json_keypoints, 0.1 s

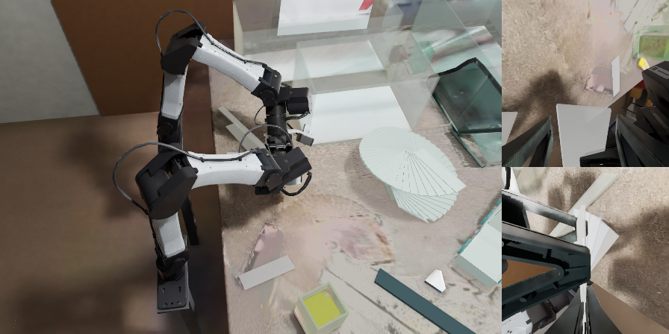R 272 -8 120, -3 70 -72, -3 -72 -70, 3. L 324 6 119, -2 -70 -71, 1 -71 70, 59. Camera 159 -673 1082, 7 58 -81, 99 -12 0
{"right": {"points": [275.3, -91.4, 205.6, 272.2, 0.5, 127.7, 271.4, -15.9, 111.7]}, "left": {"points": [325.8, 90.3, 204.0, 324.1, -22.2, 146.5, 323.1, 34.1, 90.9]}}

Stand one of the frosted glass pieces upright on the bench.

{"right": {"points": [275.6, -97.1, 206.8, 272.8, -6.0, 128.1, 272.2, -20.3, 114.1]}, "left": {"points": [325.9, 90.3, 204.5, 324.3, -22.3, 147.0, 323.1, 34.3, 91.2]}}
